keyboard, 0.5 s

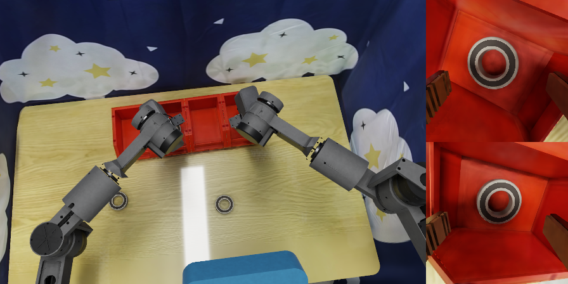R 93 976 416, -11 96 27, -32 -29 90, 68. L -127 990 390, 8 96 28, 52 19 -83, 68. Camera 1051, 0 94 34, 100 0 0

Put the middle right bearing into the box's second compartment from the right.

R> d24 r58 s9 k2 l2 L> d15 r57 s39 k1 e1 l1
